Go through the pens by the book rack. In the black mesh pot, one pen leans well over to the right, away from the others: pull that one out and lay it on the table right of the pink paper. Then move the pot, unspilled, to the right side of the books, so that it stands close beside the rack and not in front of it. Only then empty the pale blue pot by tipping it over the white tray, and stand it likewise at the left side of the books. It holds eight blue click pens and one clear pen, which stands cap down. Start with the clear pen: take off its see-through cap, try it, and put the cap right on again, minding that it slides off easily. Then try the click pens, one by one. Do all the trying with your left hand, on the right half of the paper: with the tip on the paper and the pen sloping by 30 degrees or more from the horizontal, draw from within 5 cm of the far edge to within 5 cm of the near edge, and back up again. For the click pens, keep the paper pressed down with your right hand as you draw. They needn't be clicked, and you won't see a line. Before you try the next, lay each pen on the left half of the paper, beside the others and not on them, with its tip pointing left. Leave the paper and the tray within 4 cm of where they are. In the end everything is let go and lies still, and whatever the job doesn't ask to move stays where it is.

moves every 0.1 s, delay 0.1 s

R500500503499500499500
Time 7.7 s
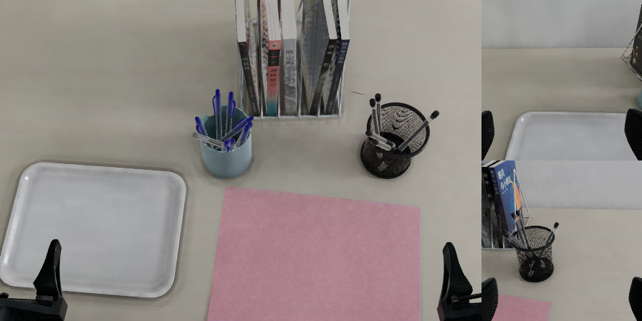C566 R571673295495527596600500505100 L429672297506527596600500494100

R500501507497500498500
R500503516494500496486
R499504524492500495486
R499502531493500495483
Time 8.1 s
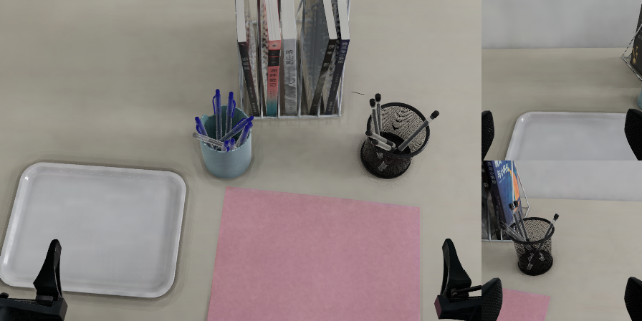C566 R571676297496534594600498505090 L429672297506527596600500494100

R500500536495500496489
R500501540496499500485
R501501541497500502489
R500499531499498505495
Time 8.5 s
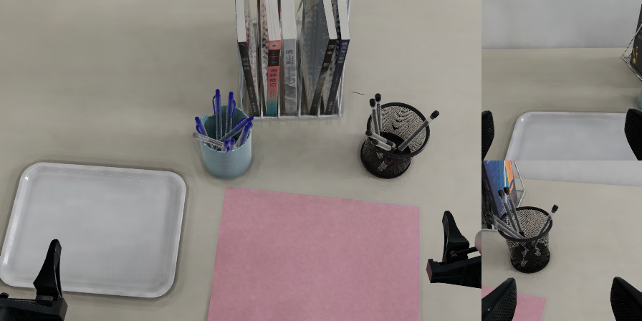C566 R571679307497544590600496506069 L429672297506527596600500494100

R499500532499495510489
R497504536497492515489
R494506538495489520485
R493505536496488521489
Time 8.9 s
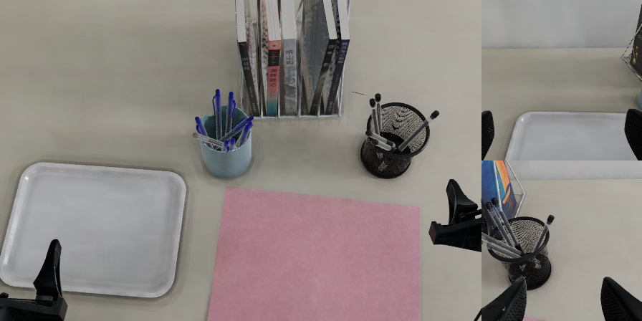C566 R572681318489547587599508508054 L429672297506527596600500494100

R495503524497492515495
R496502520498492514489
R498502519497492514489
R499502518498492513494
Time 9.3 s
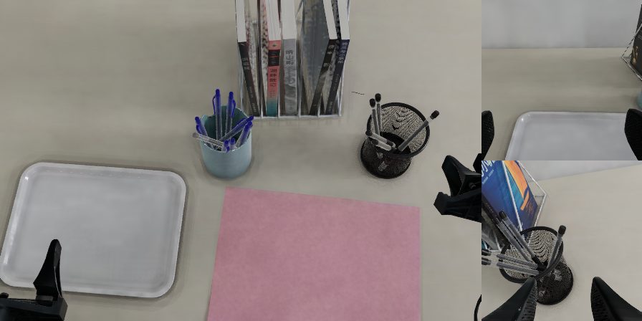C566 R570684326474548584596525515041 L429672297506527596600500494100

R498501515498493512490
R499501513498493510490
R500500512499494509495
R500500510499494508500
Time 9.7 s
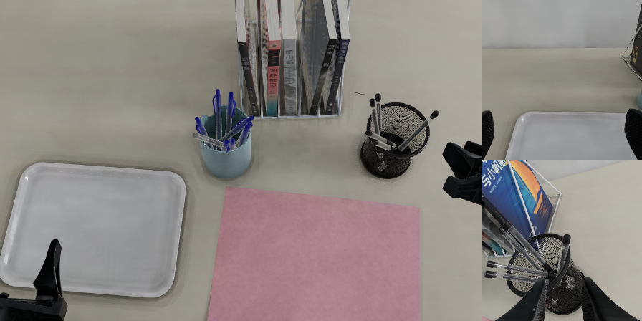C566 R570685332460546579589541522027 L429672297506527596600500494100

R500500508499495506500
R500500508499495506500
R501501509499495507500
R501500507499496505500
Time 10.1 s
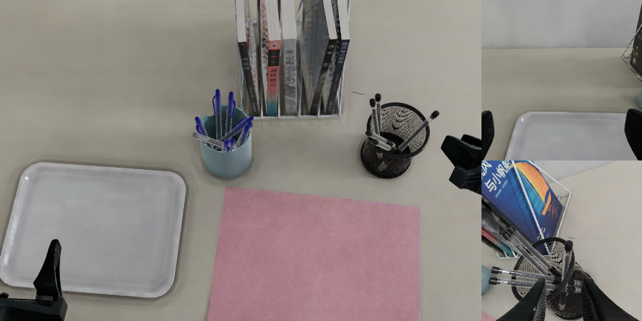C566 R570685334452543576584548526027 L429672297506527596600500494100

R501499504500498502500
R501499502
R501499501
R501499501
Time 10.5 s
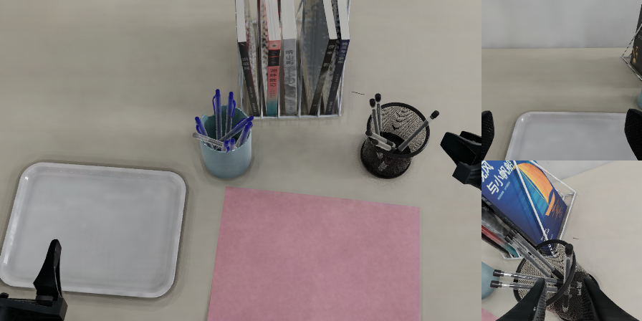C566 R569686335449542575582551527027 L429672297506527596600500494100

R502499502
R501499501
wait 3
R499501503500499500500
R497503507500497500500
R494505514500496500500
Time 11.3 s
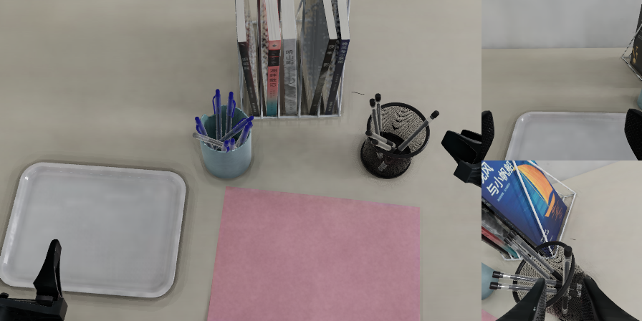C566 R570685336449542575582551527027 L429672297506527596600500494100

R491507519500494501500
R489509520500494500500
R488509520500495500500
R487508517
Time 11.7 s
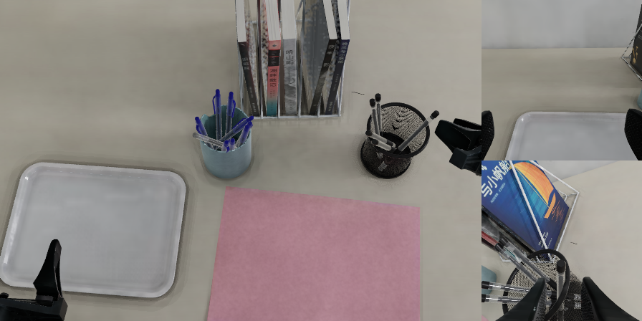C566 R569688341445542572580552531027 L429672297506527596600500494100

R489507515
R492506511
R495505509
R498503506
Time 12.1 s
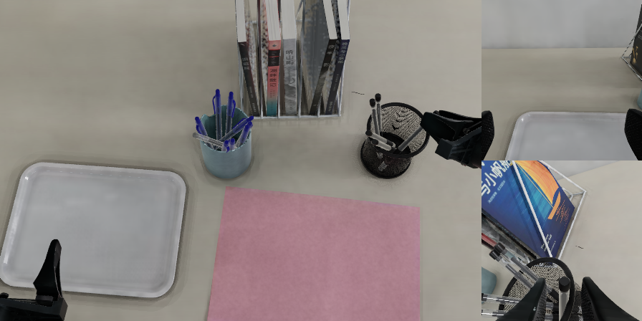C566 R565690346442542570578552534027 L429672297506527596600500494100

R499502504
R500501502
R500501502
R500502502
R500502502
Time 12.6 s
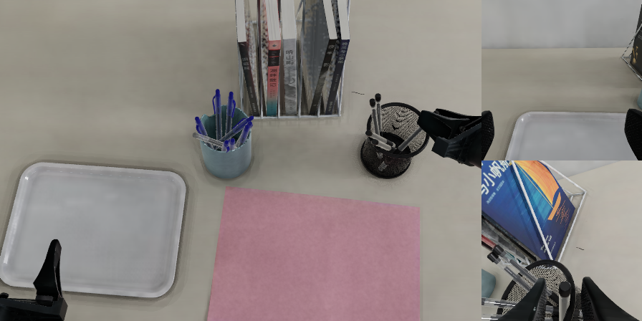C566 R564691347442542570578552534027 L429672297506527596600500494100

R500501501500501499473
R500500501500501500473
R500500500500501500488
R500501499500500499493
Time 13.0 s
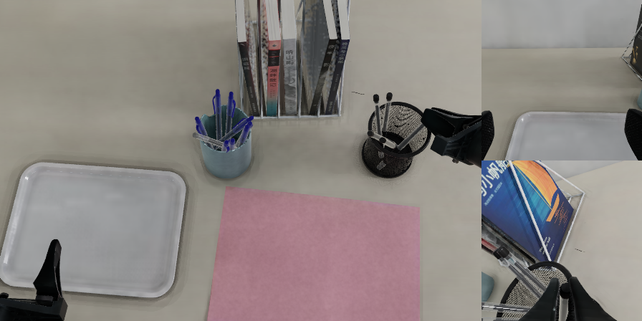C566 R564691347443542571579552533007 L429672297506527596600500494100

R500501499500500499493
R500501499500500499493
R500498499
R500494499
R501484499502500497493
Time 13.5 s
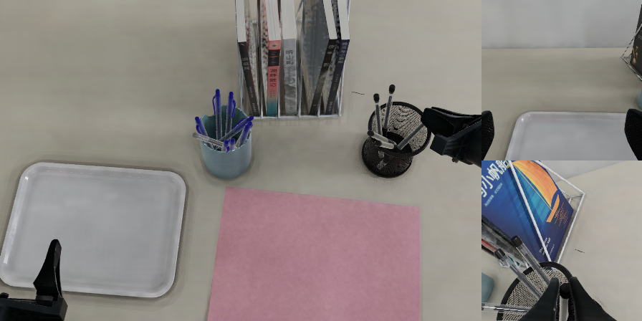C566 R564690347443542571579551533007 L429672297506527596600500494100

R500475498503500496493
R498463498504499494493
R498457499505499492493
R498454500506500491493
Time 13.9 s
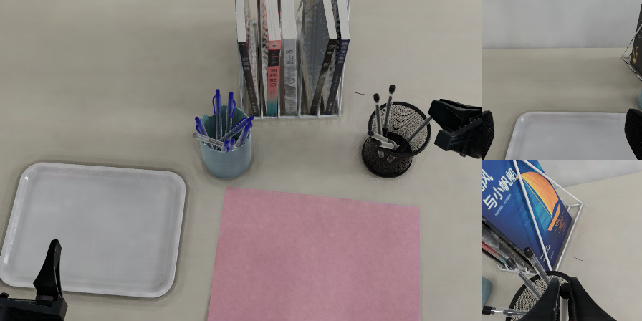C566 R565683347447543573583544535007 L429672297506527596600500494100

R498453499506500491493
R498455499506500491493
R499457499505500491493
R499467499504500493493
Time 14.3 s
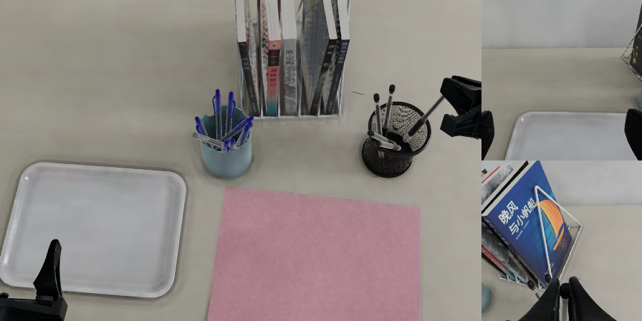C566 R565668347452544576587531538007 L429672297506527596600500494100

R499476500502500495493
R499486500
R499492500
R499495500
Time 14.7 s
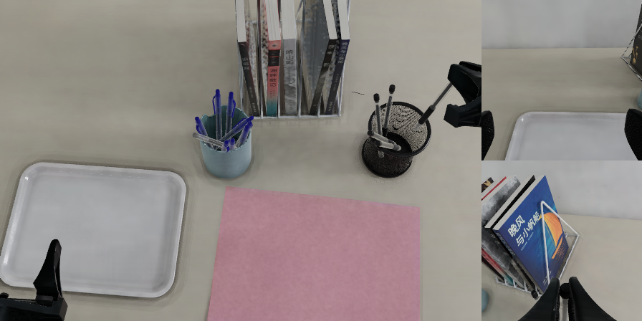C566 R565662347455545577589524538007 L429672297506527596600500494100

R499495500
R499495500
R499495500
R499496500
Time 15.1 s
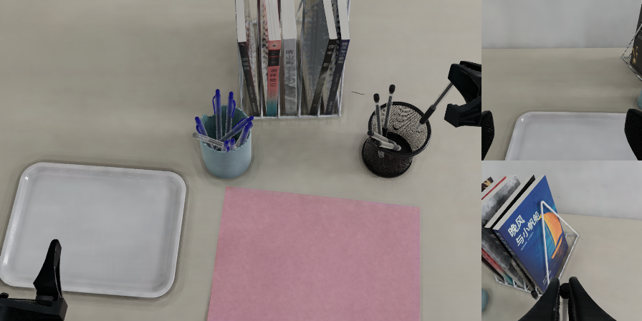C566 R565661347455545577589524538007 L429672297506527596600500494100

R499497500
R499498499
hold
hold
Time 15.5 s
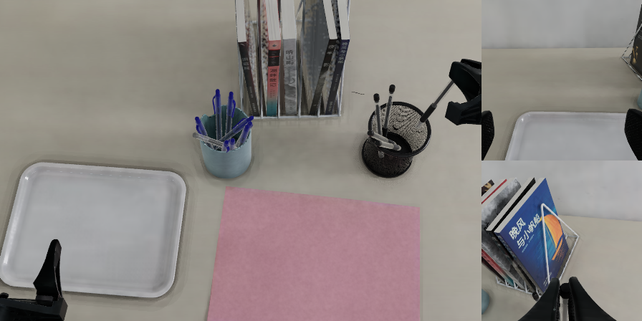C566 R565660347455545577589524538007 L429672297506527596600500494100

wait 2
R499500498502501499493
R499499496504503497493
R502499492507507493493
R505499490509511488493
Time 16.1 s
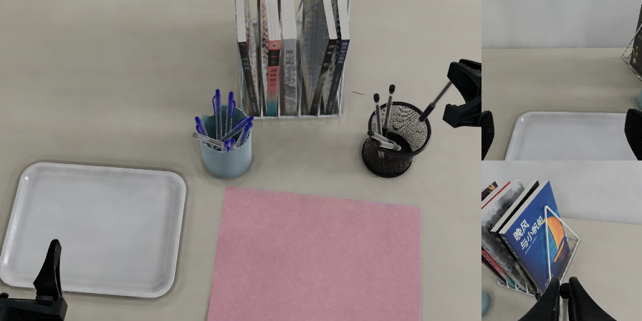C566 R564659346456543579590522539007 L429672297506527596600500494100

R508501487509513484493
R510503485508514482493
R512509481504514480493
R512513478500513479493
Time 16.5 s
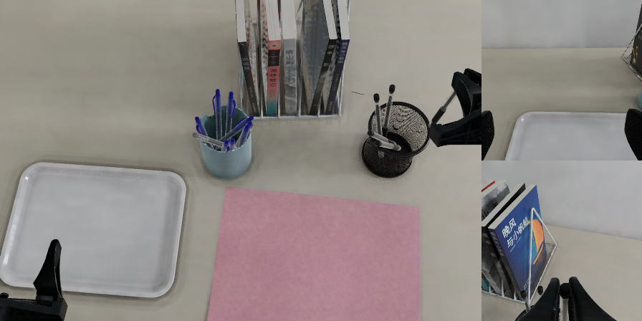C566 R565658342474540588596501528007 L429672297506527596600500494100

R513519474495512479493
R513524472491511479493
R513530470486508481493
R513532469483507482493
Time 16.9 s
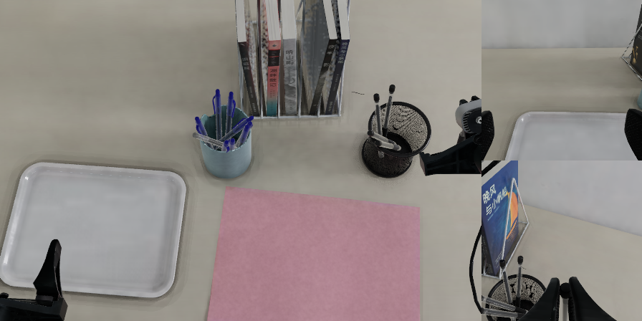C566 R567662334493547588596480518007 L429672297506527596600500494100

R512535469480505483493
R511537469477503485493
R509537470476502487493
R508535471475501489493
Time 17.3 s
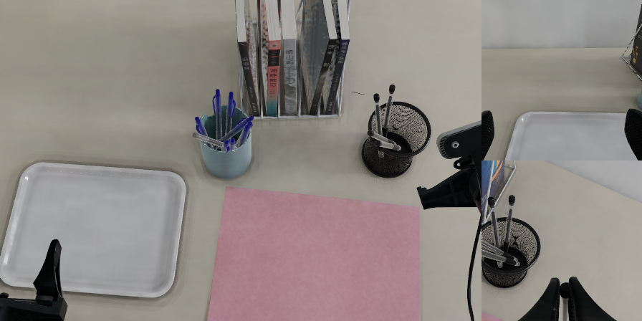C566 R570672324507564577592467519007 L429672297506527596600500494100

R507533473474501490493
R506532475474500491493
R506531476474500493493
R506530476473501494493
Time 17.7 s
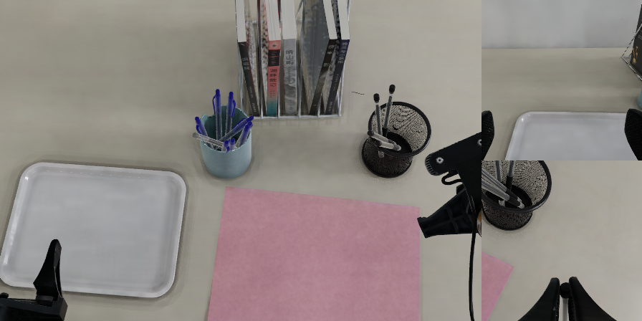C566 R572681317514579560590464526007 L429672297506527596600500494100

R506529477473501496493
R505529477473502497493
R506528477473502498493
R506527477473503499493
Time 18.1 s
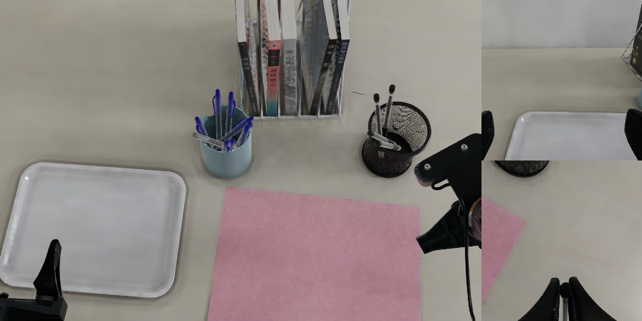C566 R573689310518592536588469536007 L429672297506527596600500494100

R505526477473503500493
R505525478473503501493
R504524478473504502493
R504523479473504503493
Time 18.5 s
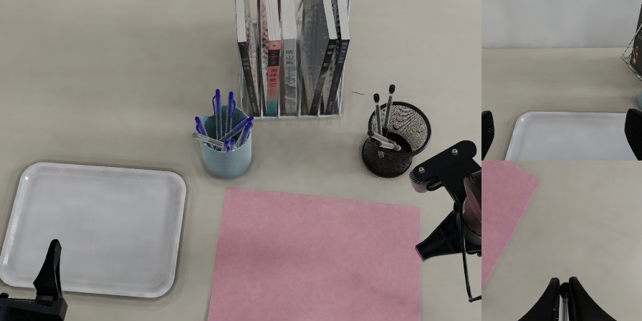C566 R574698304519598505589481541007 L429672297506527596600500494100

R504523478473505504493
R503523479474505505493
R502523483480504504493
R501521487486503503493
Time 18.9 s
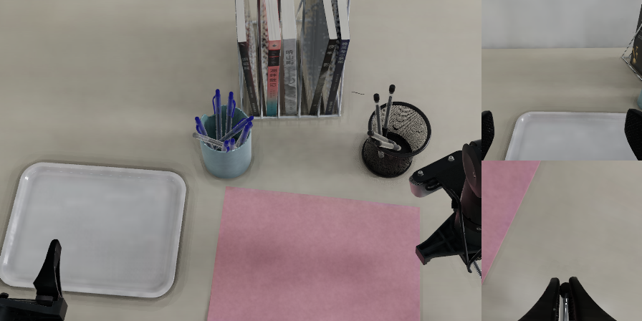C566 R575705298514597479592495540007 L429672297506527596600500494100

R501519490491502502493
R501514493494501501493
R501512495496501501493
R501512495497501501493
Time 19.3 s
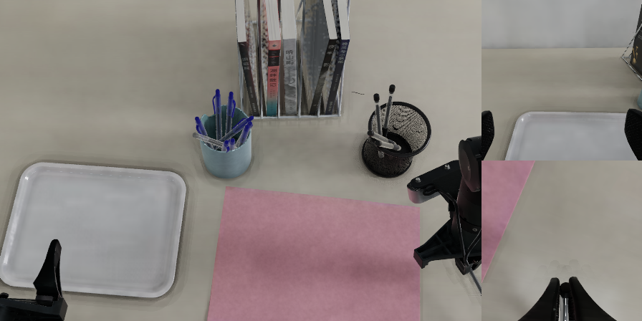C566 R575710297513595470592500539007 L429672297506527596600500494100

R501512494497500500493
R501513493497500500493
R502511492496500500493
R501511492496500500493
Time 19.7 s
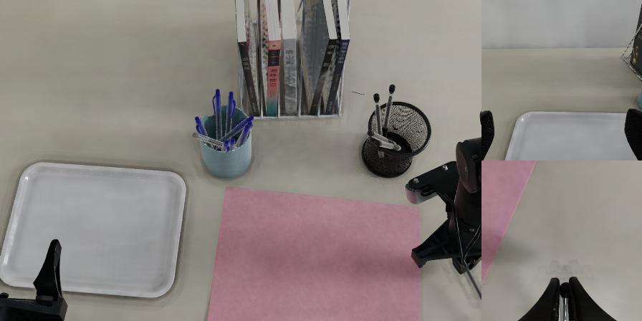C566 R575713297512595471592500539007 L429672297506527596600500494100

R501510491496500500493
R501508492497500500493
R501506491497500500493
R501506491497501500493
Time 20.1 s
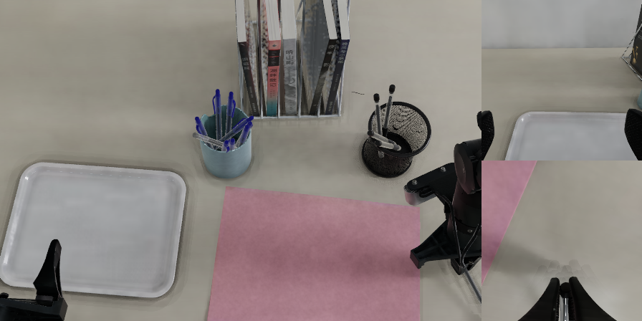C566 R575714298512595471592500539007 L429672297506527596600500494100

R501506491496500500493
R501505491496500500493
R501505491496500500493
R501504493
R501503495
R501501498
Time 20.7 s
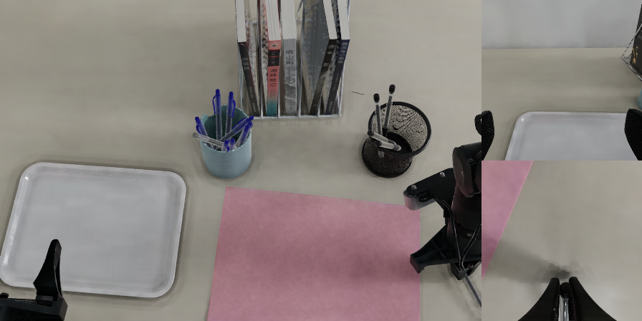C566 R575716296512594468592501539007 L429672297506527596600500494100

hold
hold
hold
R500500500500500500517
R500500500500500500517
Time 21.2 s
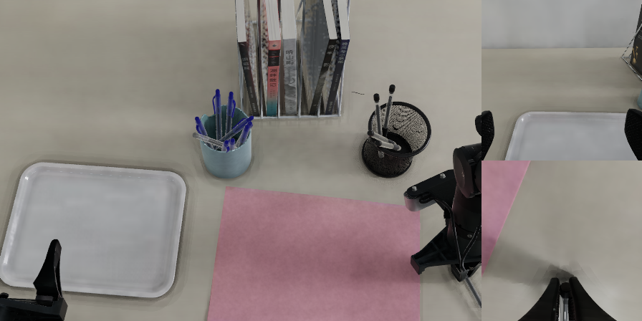C566 R575716295512594468592501539009 L429672297506527596600500494100

R500499500500500500512
hold
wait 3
R500493500
R500487500500501500500
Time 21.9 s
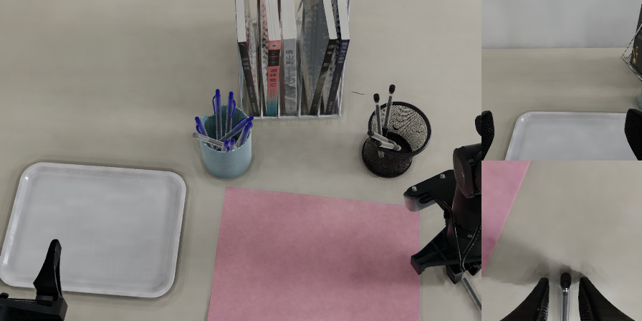C566 R575716295512594468592501539023 L429672297506527596600500494100

R499478501502501501500
R498472503505501501500
R496476508511501502508
R494483511516500502508
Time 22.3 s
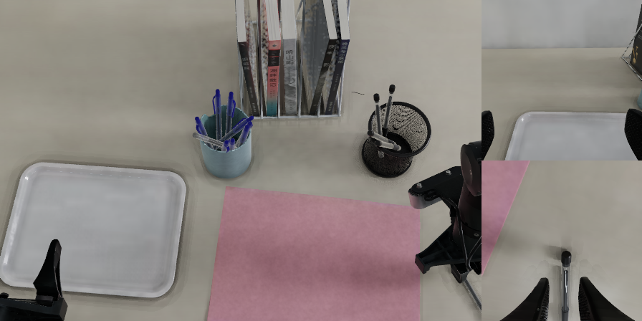C566 R575710295512595470592501538025 L429672297506527596600500494100

R493491512521500503511
R492496513523501503507
R491497515525501504510
R490497517525501504507
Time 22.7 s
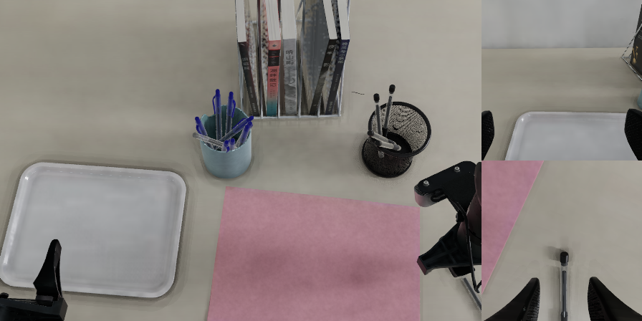C566 R575707297510599487592496538037 L429672297506527596600500494100

R490497518525501505511
R489496518525502505508
R489495519525502506510
R489495519525502506507
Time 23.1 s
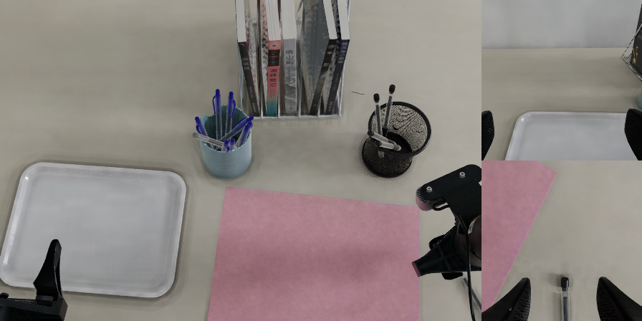C566 R572707301505599516593490535052 L429672297506527596600500494100

R488494520526502507510
R487493521526502507508
R487493522525502508511
R486493523525502509507
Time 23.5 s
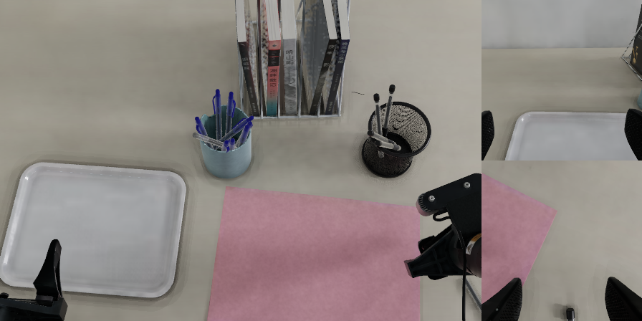C566 R570707305500593537595488530063 L429672297506527596600500494100

R486492524525501509510
R485491525524502510508
R485491524523502510511
R485491523522502510507
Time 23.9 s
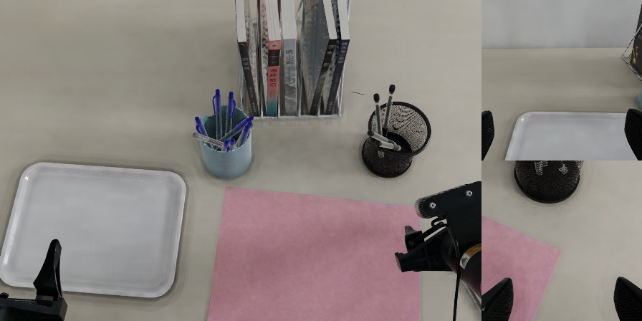C566 R566706312493578562596489525079 L429672297506527596600500494100

R485491522520502510510
R486491521517501510507
R489491517514501508500
R490492514512500507507
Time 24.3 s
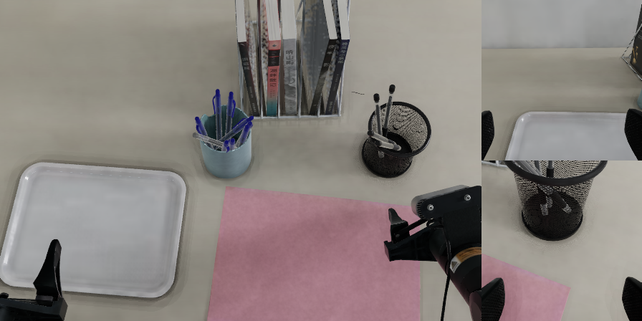C566 R562705318488564576598493521090 L429672297506527596600500494100

R490493511510500506507
R491494510509500506500
R491494510509500505500
R493494507507500504500
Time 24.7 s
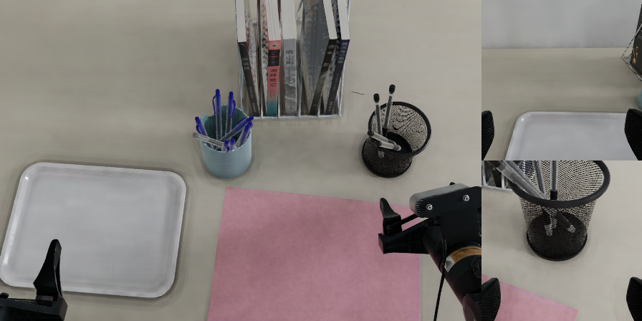C566 R560704322485556581598496520096 L429672297506527596600500494100

R494494507506500504500
R494495507506500504500
R495496505505500504500
R496495504504500503500
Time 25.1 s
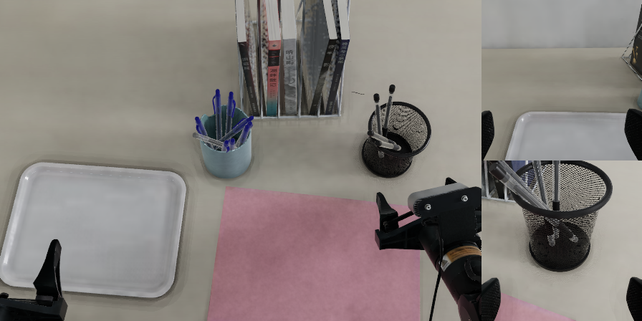C566 R559704323484552584598497520096 L429672297506527596600500494100

R496496502502500502500
R497497501
R497497501
R497497501
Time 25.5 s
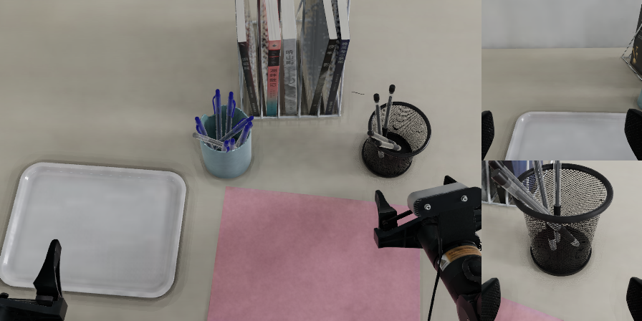C566 R558703324484550585598498520096 L429672297506527596600500494100

R498497501
R499498501
R499498501
R499498501
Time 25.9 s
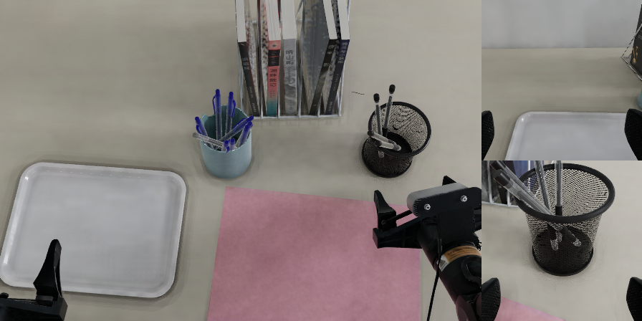C566 R558703324483550585598499520096 L429672297506527596600500494100

R499498501
R500498501
hold
hold
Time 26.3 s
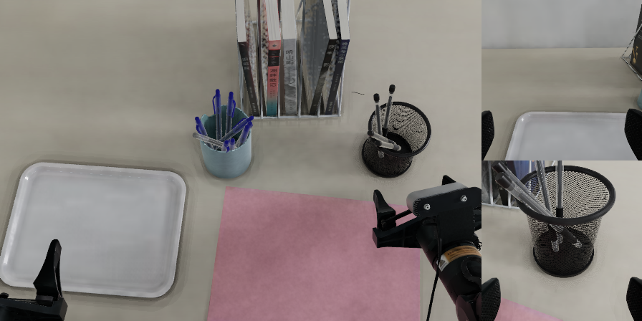C566 R558703324483550585598499520096 L429672297506527596600500494100

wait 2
R499500505501499500500
R498500510
R496501522503499501500
R495504531504499501500
R493505537505500501500
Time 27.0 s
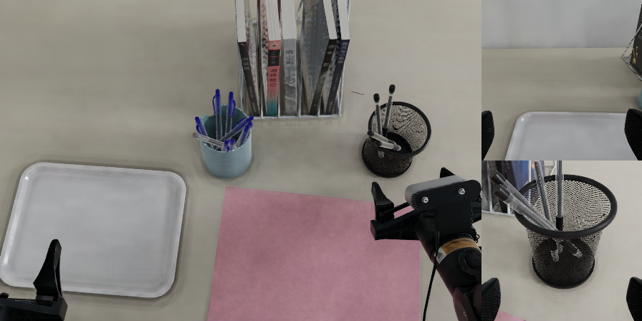C566 R557703328483547586598499520096 L429672297506527596600500494100

R492505537505500501500
R494504526504500501500
R496505522
R497505521
